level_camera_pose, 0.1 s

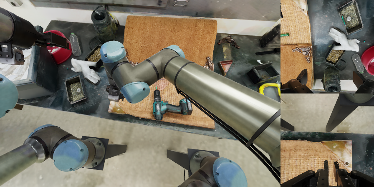R -128 595 227, -11 99 -10, -98 -10 15, 13. L -326 338 339, 6 88 48, -99 0 12, 87. Camera 767, -5 92 38, 100 5 0
R468649307489599490402490515013 L419584335506588548401500512087

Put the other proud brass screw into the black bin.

R453656304489599492402491515013
